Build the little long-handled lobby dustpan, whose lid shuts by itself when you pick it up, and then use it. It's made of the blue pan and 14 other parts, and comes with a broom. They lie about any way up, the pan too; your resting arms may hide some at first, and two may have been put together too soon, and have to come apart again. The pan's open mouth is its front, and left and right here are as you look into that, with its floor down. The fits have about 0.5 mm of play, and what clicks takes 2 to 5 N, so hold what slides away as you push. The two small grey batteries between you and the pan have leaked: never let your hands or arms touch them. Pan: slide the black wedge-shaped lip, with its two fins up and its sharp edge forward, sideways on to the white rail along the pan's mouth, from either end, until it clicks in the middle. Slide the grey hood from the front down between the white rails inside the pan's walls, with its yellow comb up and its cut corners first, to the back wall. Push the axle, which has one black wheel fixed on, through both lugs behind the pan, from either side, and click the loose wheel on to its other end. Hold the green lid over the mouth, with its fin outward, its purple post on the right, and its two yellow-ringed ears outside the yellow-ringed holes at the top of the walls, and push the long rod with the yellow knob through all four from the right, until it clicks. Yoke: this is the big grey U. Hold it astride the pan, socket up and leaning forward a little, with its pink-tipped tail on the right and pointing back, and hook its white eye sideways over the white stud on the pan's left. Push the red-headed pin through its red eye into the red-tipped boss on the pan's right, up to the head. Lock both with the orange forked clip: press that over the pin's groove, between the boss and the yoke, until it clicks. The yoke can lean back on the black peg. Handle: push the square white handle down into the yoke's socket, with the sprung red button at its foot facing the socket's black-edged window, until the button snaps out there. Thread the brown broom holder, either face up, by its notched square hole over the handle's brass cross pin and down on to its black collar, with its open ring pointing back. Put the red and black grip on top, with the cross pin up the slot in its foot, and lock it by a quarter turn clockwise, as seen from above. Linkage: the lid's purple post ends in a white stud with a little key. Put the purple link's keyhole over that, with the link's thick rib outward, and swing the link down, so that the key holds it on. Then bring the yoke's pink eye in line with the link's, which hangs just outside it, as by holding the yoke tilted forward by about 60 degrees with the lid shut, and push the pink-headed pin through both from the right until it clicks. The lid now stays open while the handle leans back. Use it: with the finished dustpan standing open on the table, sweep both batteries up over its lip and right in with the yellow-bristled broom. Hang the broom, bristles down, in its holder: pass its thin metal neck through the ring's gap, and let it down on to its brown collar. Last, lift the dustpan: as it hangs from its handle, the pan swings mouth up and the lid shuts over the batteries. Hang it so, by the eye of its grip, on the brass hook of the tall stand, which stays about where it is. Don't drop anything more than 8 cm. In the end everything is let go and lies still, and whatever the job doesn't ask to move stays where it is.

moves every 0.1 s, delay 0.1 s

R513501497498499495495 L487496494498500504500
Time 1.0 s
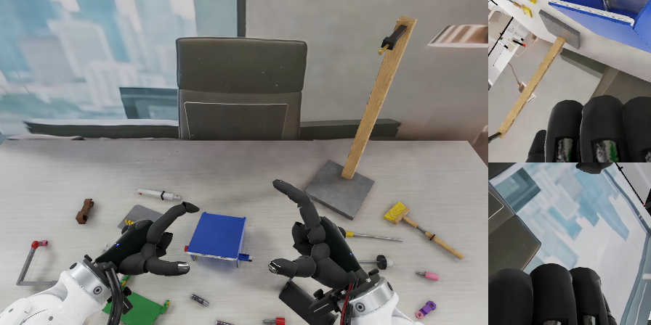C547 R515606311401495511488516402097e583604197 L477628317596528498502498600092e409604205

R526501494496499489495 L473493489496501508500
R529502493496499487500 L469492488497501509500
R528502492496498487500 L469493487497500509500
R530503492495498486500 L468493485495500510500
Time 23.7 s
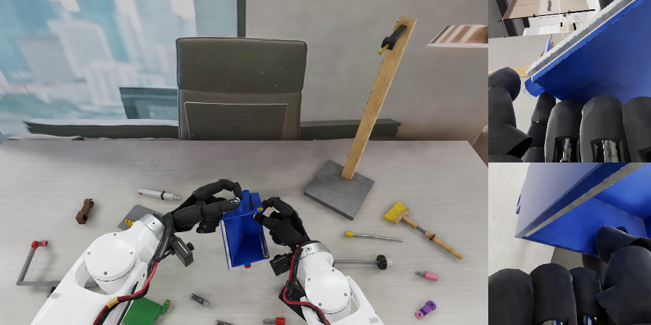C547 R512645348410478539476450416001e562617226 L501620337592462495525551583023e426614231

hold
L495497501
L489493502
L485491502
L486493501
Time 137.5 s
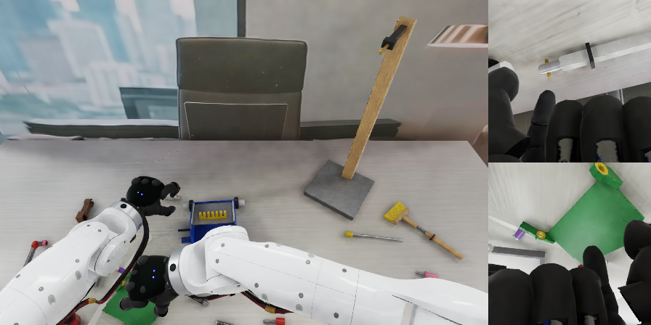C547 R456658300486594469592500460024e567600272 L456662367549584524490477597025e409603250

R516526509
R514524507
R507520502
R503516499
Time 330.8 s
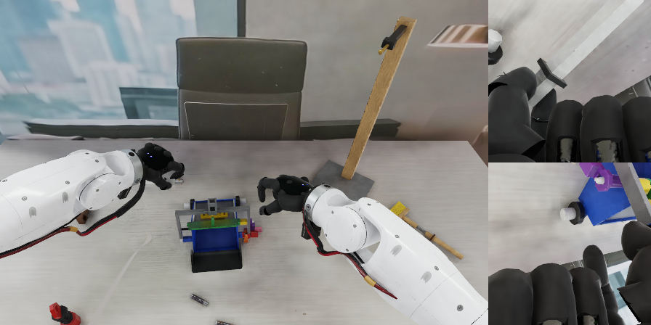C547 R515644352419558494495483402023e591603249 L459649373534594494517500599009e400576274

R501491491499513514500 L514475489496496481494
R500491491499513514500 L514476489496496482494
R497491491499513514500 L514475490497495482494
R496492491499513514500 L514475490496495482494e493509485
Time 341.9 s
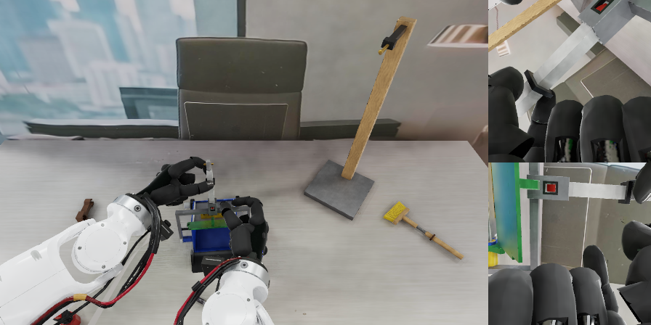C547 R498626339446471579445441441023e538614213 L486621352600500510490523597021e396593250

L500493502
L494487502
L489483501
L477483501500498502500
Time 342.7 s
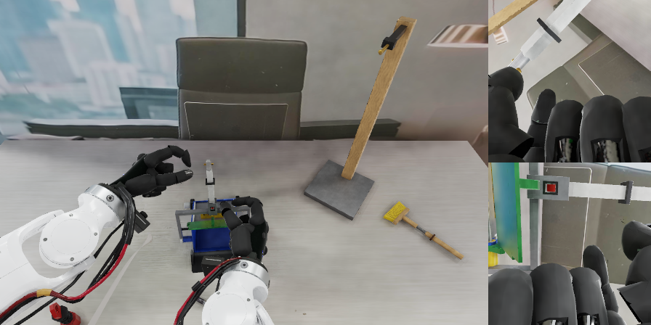C547 R498626339446471579445441441023e538614213 L474613353599503515485524596021e389586246

L478507503496491506500
L480506502496492506500
L472510504495488508500
L479507503497491506500e497500492
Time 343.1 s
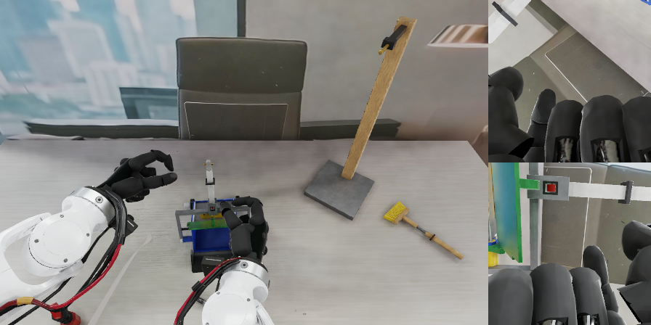C547 R498626339446471579445441441023e538614213 L464617354595515529468528590021e386583244

L480507503496492506505e499501493
L473510504494488508505
L479506503497491506500
L480506503497492505500
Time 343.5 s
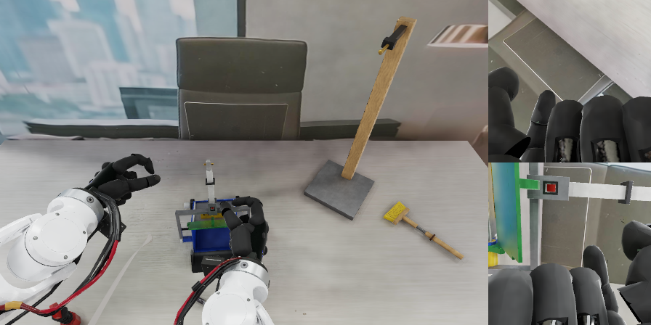C547 R498626339446471579445441441023e538614213 L454621356587527541452530583025e385582241

L472511505495488508500
L479507504496491506500
L481507503496492505500
L473512505495488508500
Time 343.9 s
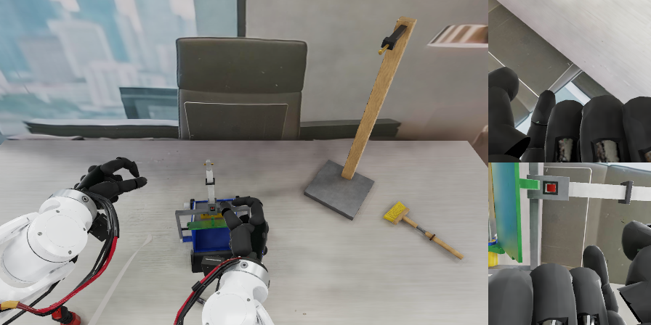C547 R498626339446471579445441441023e538614213 L445625357578537550439530573025e385582241

L480508505497491506500
L482509505497492505500
L474514506495489508500
L479511505496491506500
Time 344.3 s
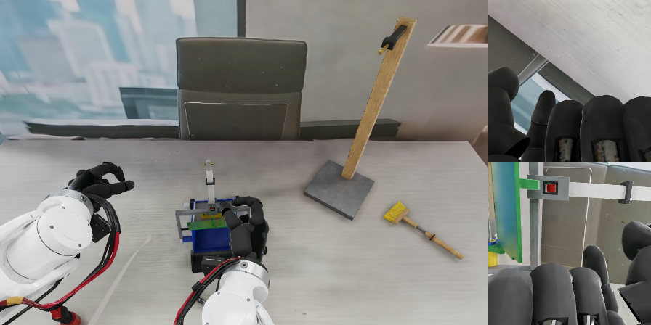C547 R498626339446471579445441441023e538614213 L435630358566548558426527562025e386584242

L481512505497491505500e509511503
L475517505496489507500
L479515504496490506500
L479515505496491506500
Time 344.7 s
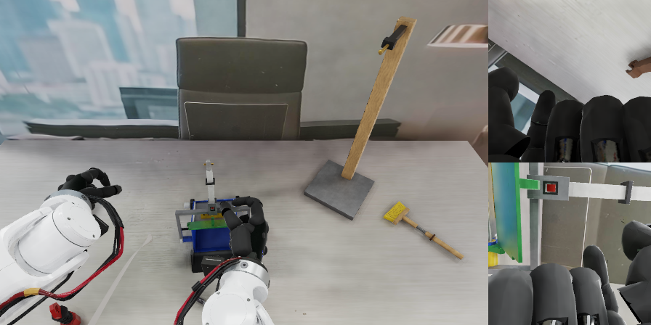C547 R498626339446471579445441441024e538614213 L426637360552558563416523548025e389588244

L476518506496489507500
L479516505496490506500
L480517505496491506500
L475518506495489508500
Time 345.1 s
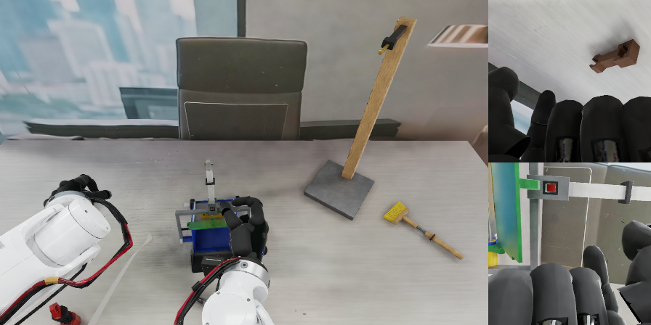C547 R498626339446471579445441441024e538614213 L417644361537566565408518535025e393591248

L478515506496491507500e499480531
L474511509497492510500
L473513508496490509500
L480514507496491507500
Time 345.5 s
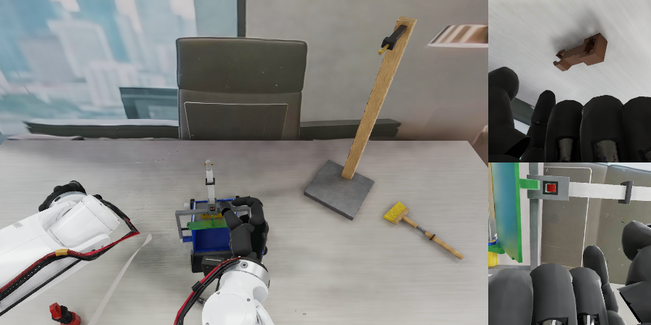C547 R498626339446471579445441441024e538614213 L407652362521573565403511519025e394586257

L489504507499496505500
L491504504499497504500
L489507503498496504500
L489507503498495504500
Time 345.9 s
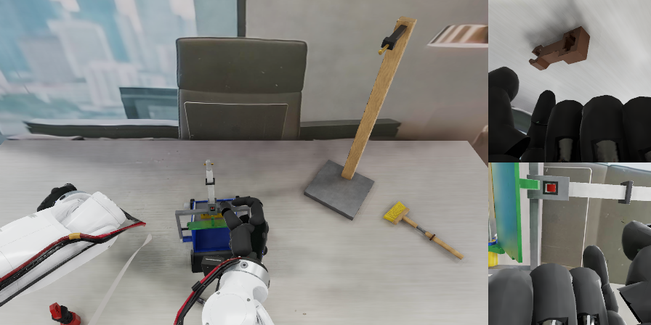C547 R498626339446471579445441441024e538614213 L401656364511577563401505511025e398585264

L492505503499496503500
L494504503499498502500
L494504502499498502500
L494503502499497502500e505494511
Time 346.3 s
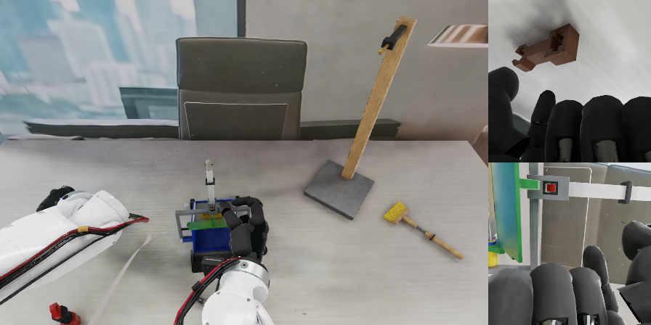C547 R498626339446471579445441441024e538614213 L398658364505578562400502506025e401585267

L495504502499497502500e505493512
L494500505499499503500
L497500503
hold
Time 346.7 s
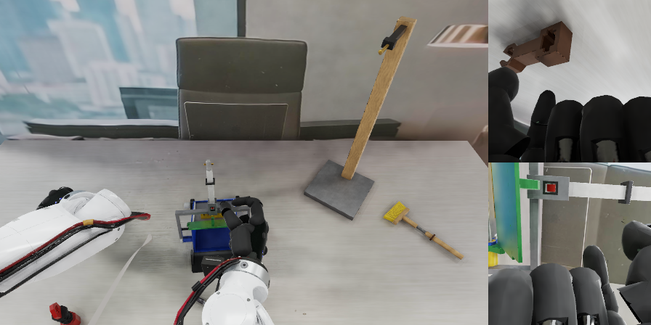C547 R498626339446471579445441441024e538614213 L396660365501580560400499503025e403584270

hold
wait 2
L500509505
L500519509
L500519508
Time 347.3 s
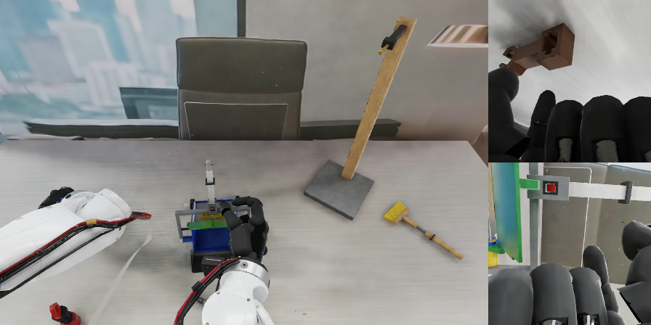C547 R498626339446471579445441441024e538614213 L396662366501580560400500503025e405584272

L500514506
L500510505
L500509504
L500505502501500500473e506497506
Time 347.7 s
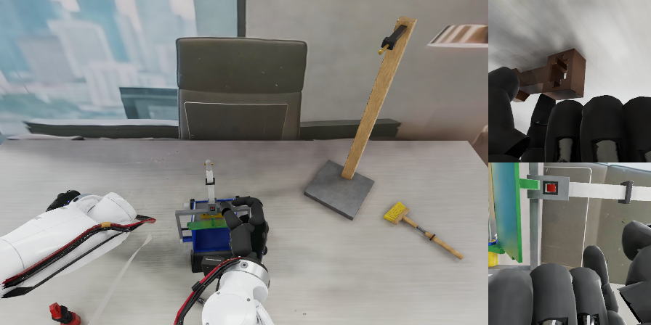C547 R498626339446471579445441441024e538614213 L396668368501580560400499503025e410586275

L500501501501500500473e502496504
L499498502500500501491
L500499501500500500491
L500500501500500500491
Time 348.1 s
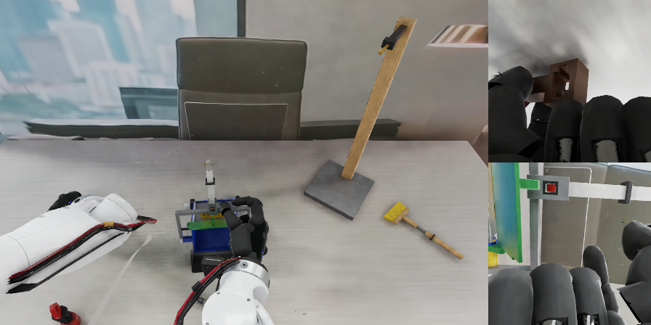C547 R498626339446471579445441441024e538614213 L396669369501580561400499503013e411585276

L500488500
L500477500
L499471502
L499471502
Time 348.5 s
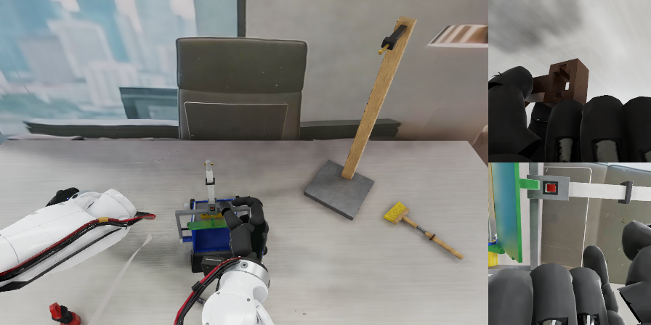C547 R498626339446471579445441441024e538614213 L396664368501580560400499503013e408583275

L500482501
L500493501
Le499496502
Le499496502
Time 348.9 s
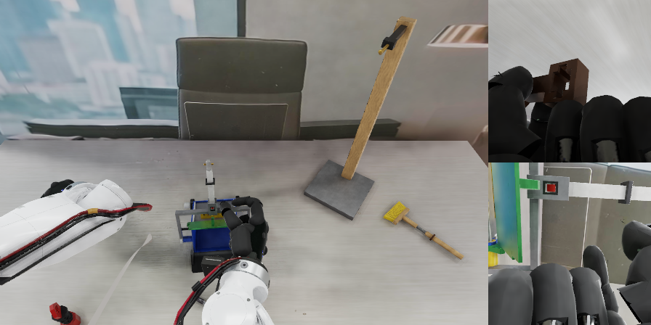C547 R498626339446471579445441441024e538614213 L396658369501580560400500503013e405581274

L499498501
hold
hold
hold
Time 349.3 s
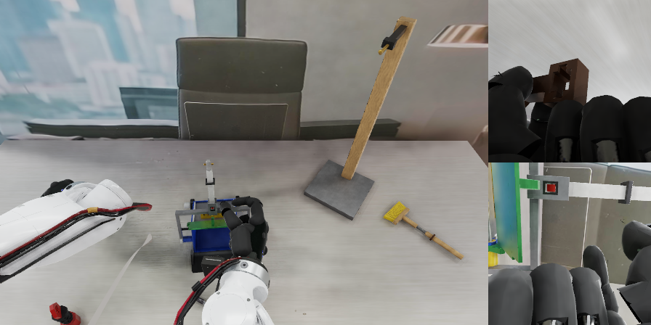C547 R498626339446471579445441441024e538614213 L396658369501580561400499503013e405580275

hold
hold
hold
L515488499500499492491
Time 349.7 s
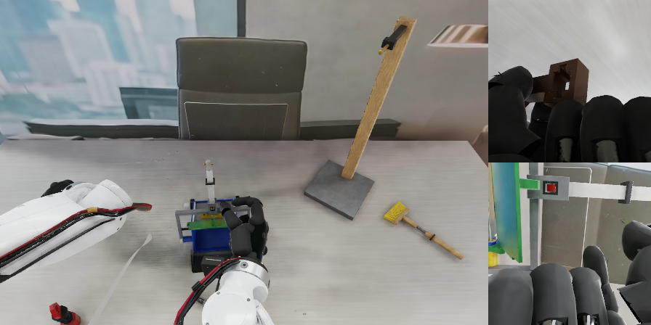C547 R498626339446471579445441441024e538614213 L396658369501580560400499503013e404579275

L531476498499497484491
L539467501499497481491
L539466502499497481491
L537465502500497482491
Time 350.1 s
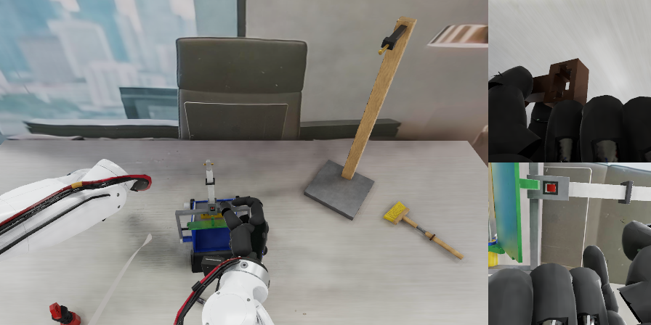C547 R498626339446471579445441441024e538614213 L408650367516579559403522497013e400575274

L537466501500497482491
L538466501499497482491
L537466501499497481491e495480505
L537466502500497482491
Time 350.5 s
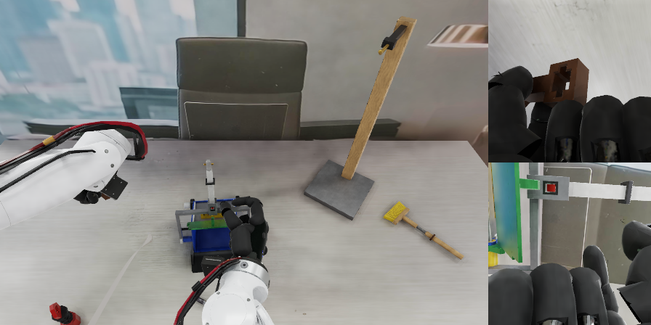C547 R498626339446471579445441441024e538614213 L424638366534574558413548491013e397567276

L536468501500497482491
L538471501500497481491
L537473500499496481491e499483505
L534477500499496483491e499481505
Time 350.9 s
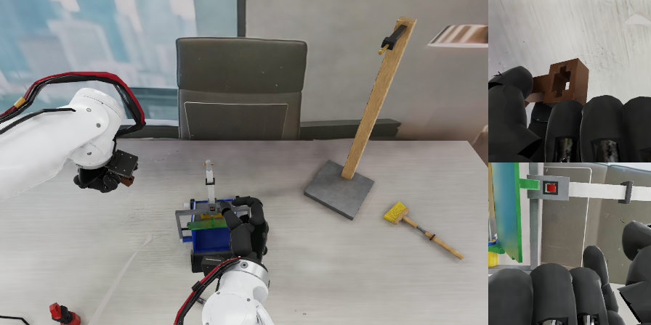C547 R498626339446471579445441441024e538614213 L440627366550563559430570486013e396562277

L530478501500497485491
L522485500500498489491
L524487499499498488491
L530486499499498485491e501490503
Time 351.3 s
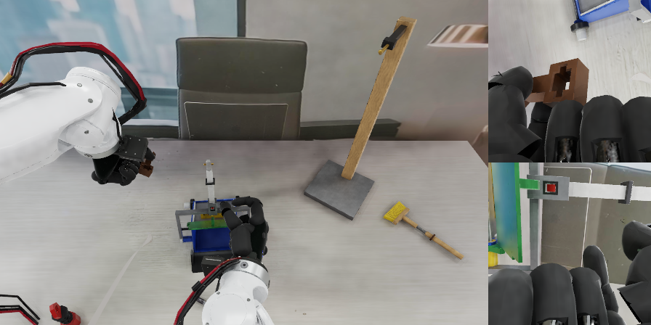C547 R498626339446471579445441441024e538614213 L451620366559552561446582482013e396558278

L524489500499498488491e501489503
L523489499499498489491
L529487499499497486491
L525489499499499488491
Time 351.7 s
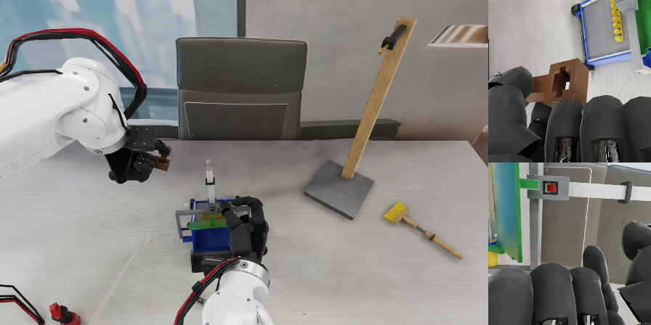C547 R498626339446471579445441441024e538614213 L462615365566541563464591479013e396556279

L526490498499499488491
L530489498499497485491
L525491498499498488491
L521493497499499490491
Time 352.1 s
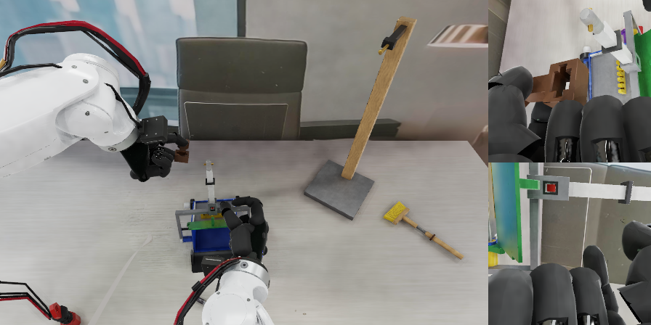C547 R498626339446471579445441441024e538614213 L472610365570529565482596477013e397557279

L520492498499499490491
L519493498499499491491
L516494499499499493491
L513496498499499494491
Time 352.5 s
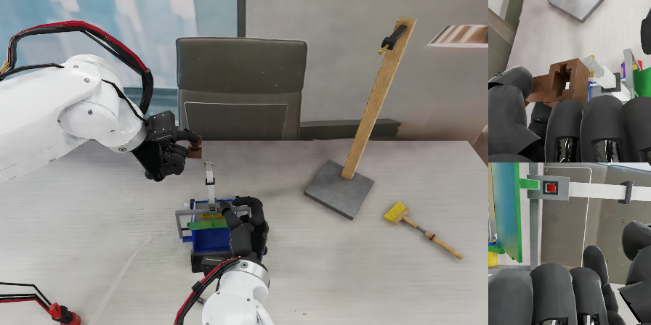C547 R498626339446471579445441441024e538614213 L479607365572521566495597476013e398558279

L509497499500500497491
L507501499500500498491
L507503499500500497491
L507505499499500496491
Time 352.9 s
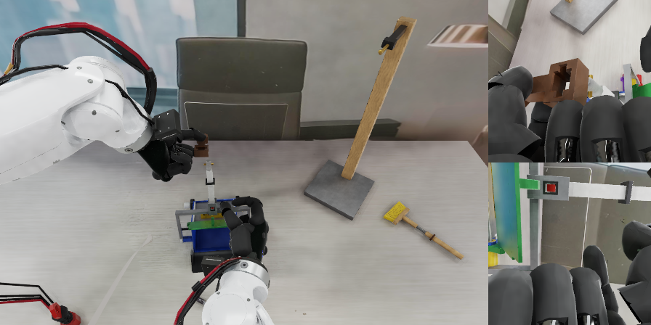C547 R498626339446471579445441441024e538614213 L482607365572517567499597476013e398559279

L507506499499500497491
L507505499500499497491
L505503499
L503502499
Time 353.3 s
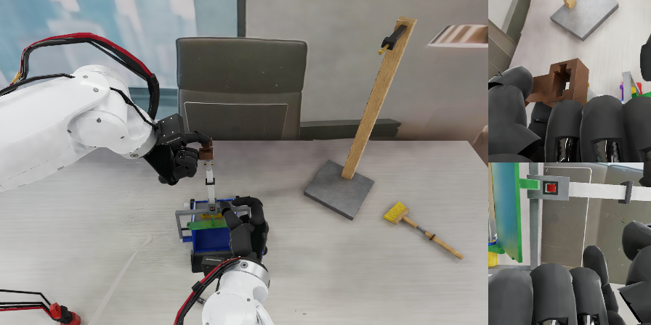C547 R498626339446471579445441441024e538614213 L484608364572515568503597475013e399561279

hold
hold
L502500500
hold
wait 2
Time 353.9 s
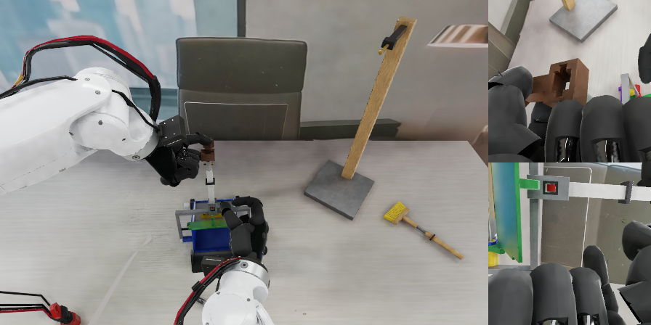C547 R498626339446471579445441441024e538614213 L485609364572514567504597475013e399561279

hold
L500502500
L500503499
L500505498
L500505498
L500506498
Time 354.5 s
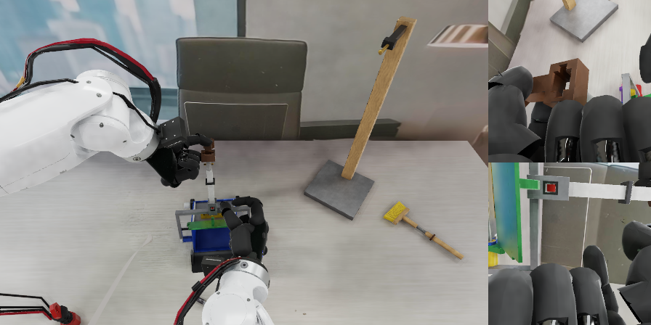C547 R498626339446471579445441441024e538614213 L485610364572514568504597475013e399562279

L500506498
L500506498
L499506498
L499506498
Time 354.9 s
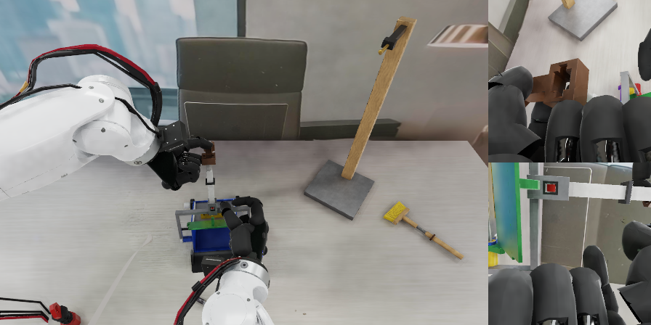C547 R498626339446471579445441441024e538614213 L485611364572514568504597476013e399562279

L499506498
L499506498
L499506498
L499504498
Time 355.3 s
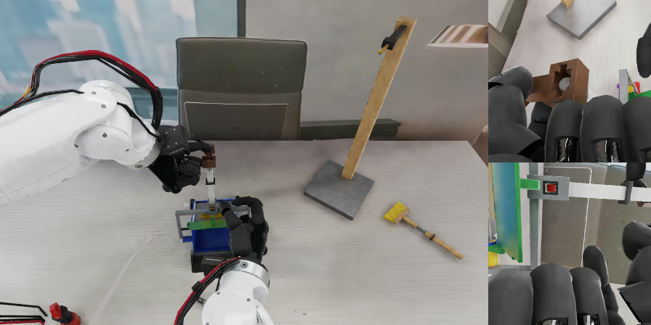C547 R498626339446471579445441441024e538614213 L485613363572514568504597475013e399563279

L500502498
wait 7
L499502500
L500504499
L500505499
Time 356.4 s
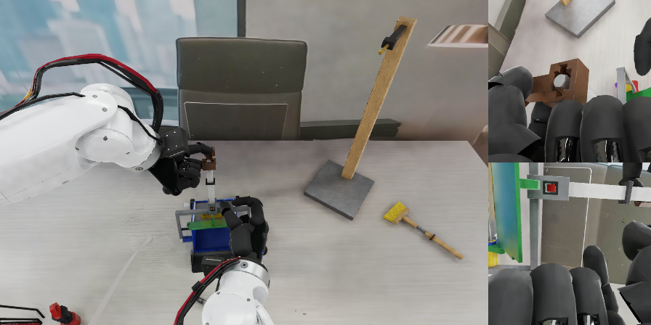C547 R498626339446471579445441441024e538614213 L485614363572514568504597475013e399563279

L500505499
L500504499499501500491
L500504499
L501504500
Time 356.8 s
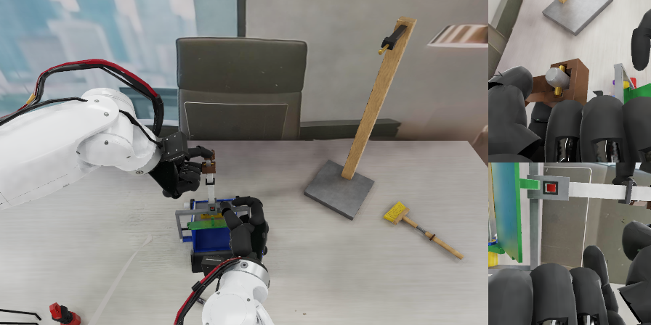C547 R498626339446471579445441441024e538614213 L485616362573515567504597475013e399564278

L502504499
L501505499
L501505499
L501503499
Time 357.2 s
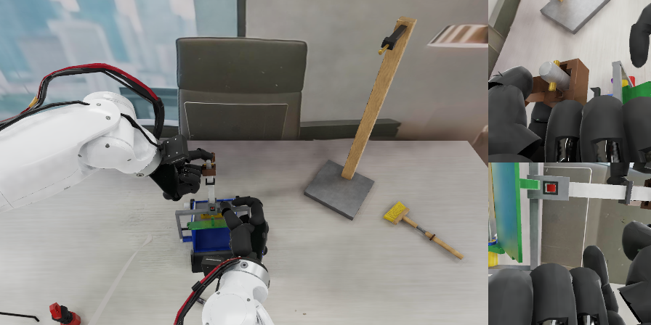C547 R498626339446471579445441441024e538614213 L485618362573515567504597474013e399564278

hold
hold
hold
L501501500
L501503500
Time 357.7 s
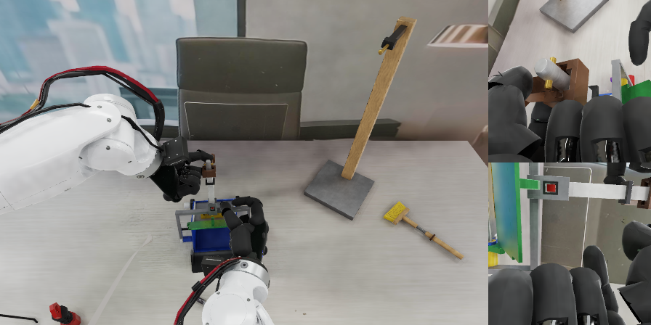C547 R498626339446471579445441441024e538614213 L485619362573515567504597474013e399565278

L500505499
L500505499
L500505499
L499505499501499499491
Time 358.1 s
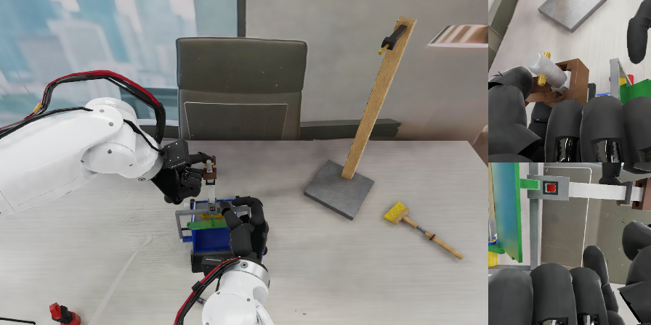C547 R498626339446471579445441441024e538614213 L485620361573515567504597474013e399565278

L500505499
L499506498
L499505498
L499505499
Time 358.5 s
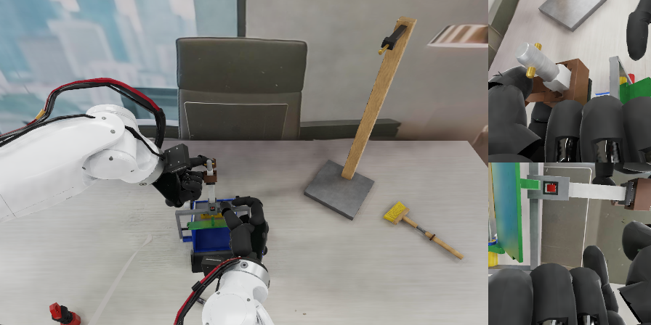C547 R498626339446471579445441441024e538614213 L485622361573514567505597475013e399566277

L500503499
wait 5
L499501500
L500500500
L501500499500500500514
L500500497500500500509
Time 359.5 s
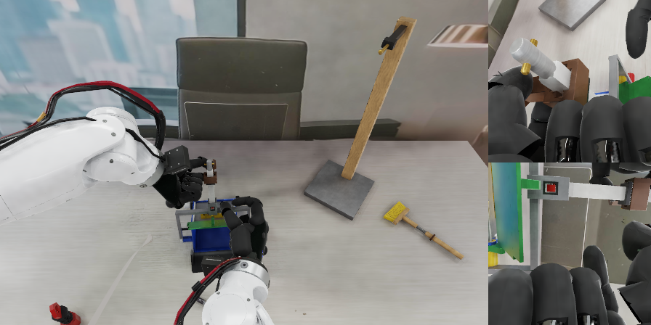C547 R498626339446471579445441441024e538614213 L485623361572513568505597476013e399567277

L500500498500500500515
L500498500500500500510
L500498501500500500505
L500498501
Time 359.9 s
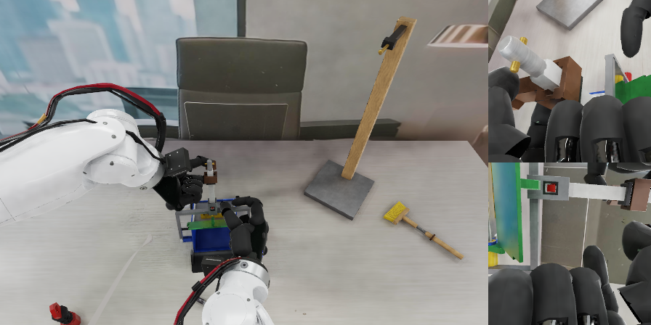C547 R498626339446471579445441441024e538614213 L486623360573514567505597475025e398567277

L500498501
L500497501
L492496495
L483496490
L475497483500503502500
L473498478500505505500
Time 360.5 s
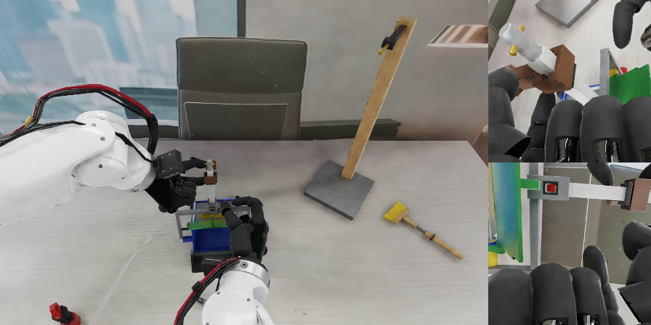C547 R498626339446471579445441441024e538614213 L481622357573514567504597475025e395565274

L482498486501503503500
L487500490500507506500
L487502488500513511500
L483502489501514513500
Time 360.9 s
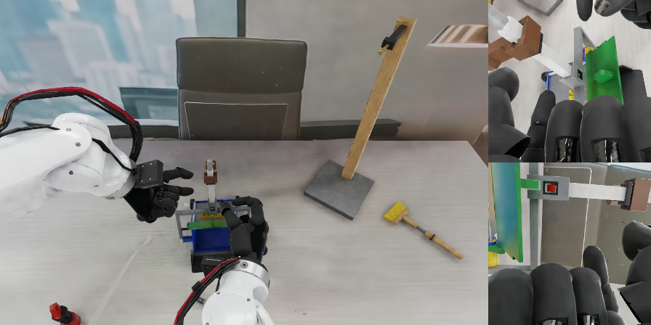C547 R498626339446471579445441441024e538614213 L474623350578521558493596475025e390563270

L483502489500514512500
L484503488500514512500
L484502489500514512500
L483502488500514512505
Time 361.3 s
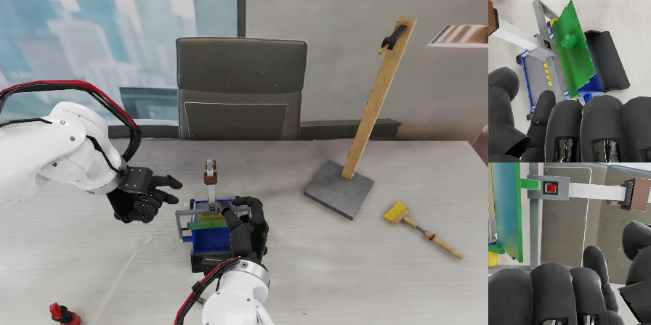C547 R498626339446471579445441441024e538614213 L468625344584536541470593478025e389559270

L484502489500514512505
L485503488500515512500e502458510
L483502488501515513500
L482501489501515514500
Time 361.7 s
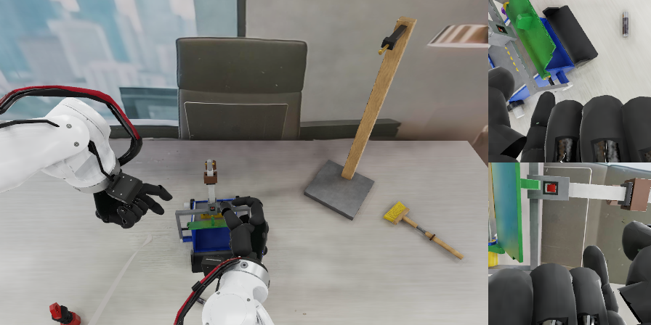C547 R498626339446471579445441441024e538614213 L461627339583551522451586486029e390549272

L484501488500515513500e512456510
L483502488500515513500
L482503488500515514500
L484504487500515513500e515471507
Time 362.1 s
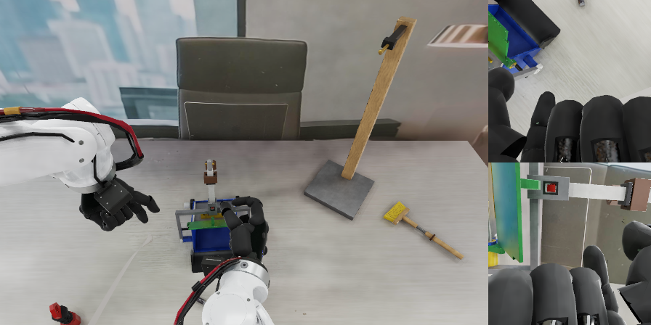C547 R498626339446471579445441441024e538614213 L455628333575566505434575499029e393534276

L485505487500515513500
L484506487500515513500
L485507485499515513500e516480506
L485507485499514513500e518480507
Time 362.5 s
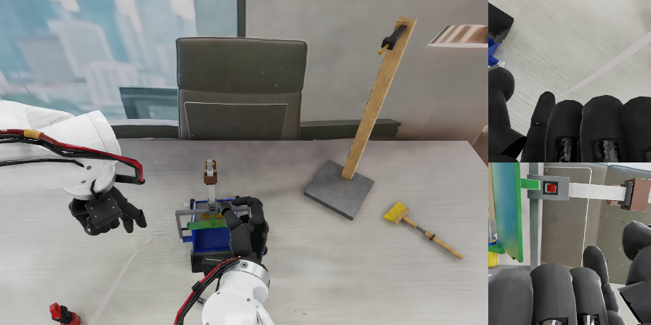C547 R498626339446471579445441441024e538614213 L448631328561579490423562514029e399526278

L485507487500515513500
L485509486500515512500
L486510484499515512500
L485511484499515513500e528483510
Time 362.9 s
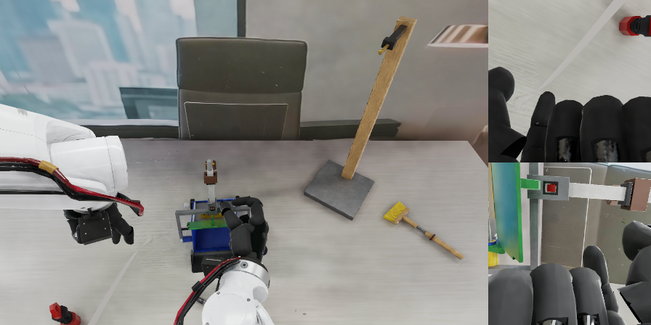C547 R498626339446471579445441441024e538614213 L442635323542588479418547532029e405520281

L485511484499515513500e533482512
L483510486500515514500
L484511486499515513500
L485513484499515513500e529498511
